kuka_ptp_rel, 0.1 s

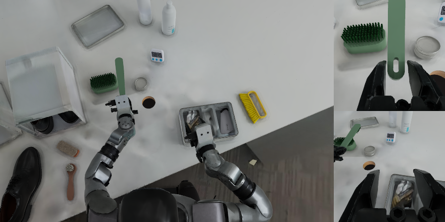R joints -7 -55 4 -48 76 37 -37, 289 -129 217, 90 27 -36, 28 -96 0, 44. L joints -47 25 -40 28 -57 15 41, 436 133 93, 88 14 -46, 13 -99 -6, 26. Camera 34 -37 1066, 33 0 -94, -4 -100 -1

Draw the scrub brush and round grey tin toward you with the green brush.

L: PTP_REL {A1 -0.48, A2 0.26, A3 3.94, A4 3.22, A5 1.50, A6 1.35, A7 -4.04}
L: GRIP(0.0)
